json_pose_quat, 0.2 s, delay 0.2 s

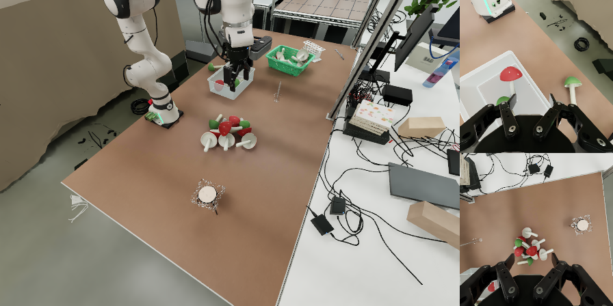R 566 -574 456, 5 2 -100, -15 -99 -3, 88. L 115 58 179, -30 -26 -92, -77 63 7, 80. Camera 851 -1144 874, -31 51 -80, 87 48 -2
{"right": {"position": [0.566, -0.574, 0.456], "rotation": [0.011, -0.997, 0.075, -0.025], "gripper": 0.088}, "left": {"position": [0.115, 0.058, 0.179], "rotation": [0.194, 0.424, -0.883, 0.053], "gripper": 0.080}}

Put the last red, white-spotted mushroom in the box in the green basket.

{"left": {"position": [0.163, 0.009, 0.170], "rotation": [0.187, 0.441, -0.876, 0.057]}}
